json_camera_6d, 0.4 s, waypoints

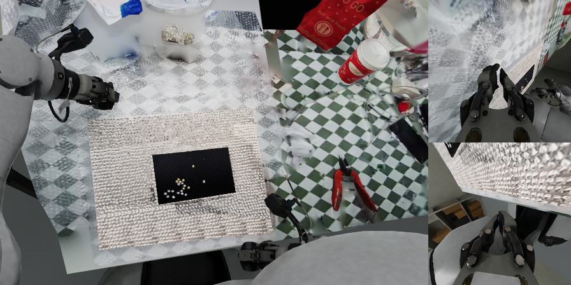R 59 242 696, -84 14 52, 53 30 79, 0. L -221 -101 719, 46 7 89, 89 -6 -46, 0. Camera 739, 26 -28 -93
{"right": {"position": [0.059, 0.242, 0.696], "rotation": [0.048, -0.943, 0.329, 0.534, 0.303, 0.789], "gripper": 0.000}, "left": {"position": [-0.221, -0.101, 0.719], "rotation": [-0.024, -0.996, 0.090, 0.888, -0.063, -0.456], "gripper": 0.000}}

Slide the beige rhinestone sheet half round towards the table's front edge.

{"right": {"position": [0.057, 0.244, 0.698], "rotation": [0.048, -0.943, 0.330, 0.533, 0.303, 0.790], "gripper": 0.000}, "left": {"position": [-0.221, -0.101, 0.721], "rotation": [-0.022, -0.996, 0.088, 0.888, -0.060, -0.457], "gripper": 0.000}}
